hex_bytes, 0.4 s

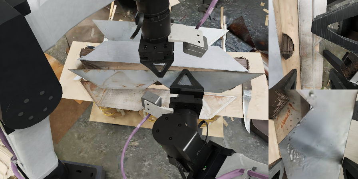R 91 437 196, 14 25 96, -4 -97 25, 75. L 33 393 229, 12 95 -27, -13 -26 -96, 41. Camera 542, -7 92 39, 100 8 0

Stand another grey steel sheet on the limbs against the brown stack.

8058017FD7F680380F49A800800800800800800881
